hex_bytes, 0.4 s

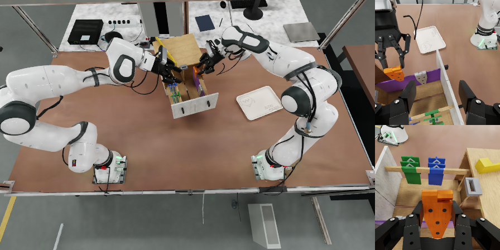R 53 859 757, -72 68 -16, -28 -7 96, 46. L -53 738 613, 78 62 4, 3 2 -100, 65. Camera 1192, -2 91 41, 100 2 0

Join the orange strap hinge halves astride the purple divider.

6457D89277E17FC80FEF174E8E69AC78A588ACCB7C
